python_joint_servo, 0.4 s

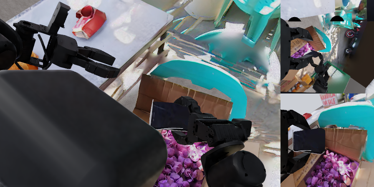R joints -28 -33 53 -106 -146 -7 -48, 428 54 29, 24 68 -70, -64 -42 -64, 90. L joints 12 26 43 -151 40 89 -45, 359 247 204, 59 -59 -54, -51 -80 31, 60. Camera 46 -109 781, 42 35 -84, 64 -77 0
right.servo_j([-0.483, -0.583, 0.919, -1.847, -2.555, -0.127, -0.838])
right.gripper.move(0.090)
left.servo_j([0.214, 0.449, 0.744, -2.627, 0.692, 1.558, -0.778])
left.gripper.move(0.060)

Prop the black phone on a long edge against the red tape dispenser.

right.servo_j([-0.651, -0.562, 0.948, -1.623, -2.481, 0.327, -0.548])
right.gripper.move(0.050)
left.servo_j([0.122, 0.471, 0.601, -2.520, 0.942, 1.534, -0.444])
left.gripper.move(0.055)
